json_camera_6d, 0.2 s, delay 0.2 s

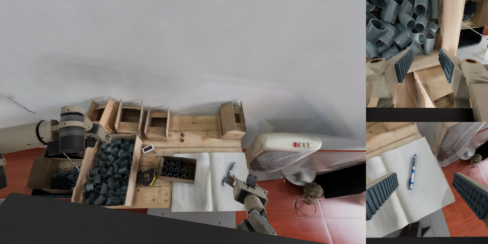R 229 224 660, 22 4 97, 91 35 -22, 76. L -362 82 773, -17 35 92, -97 -20 -11, 40. Base. Head 8 62. Camera 831, -3 -48 -88
{"right": {"position": [0.229, 0.224, 0.660], "rotation": [0.351, -0.935, -0.043, 0.910, 0.351, -0.221], "gripper": 0.076}, "left": {"position": [-0.362, 0.082, 0.773], "rotation": [-0.148, 0.916, -0.374, -0.974, -0.202, -0.108], "gripper": 0.040}, "base": [0.000, 0.000, 0.000], "head": [0.139, 1.078]}

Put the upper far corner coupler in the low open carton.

{"right": {"position": [0.230, 0.223, 0.660], "rotation": [0.350, -0.936, -0.044, 0.910, 0.351, -0.220], "gripper": 0.076}, "left": {"position": [-0.371, 0.088, 0.807], "rotation": [-0.167, 0.921, -0.352, -0.960, -0.234, -0.155], "gripper": 0.031}, "base": [0.000, 0.000, 0.000], "head": [0.138, 1.077]}
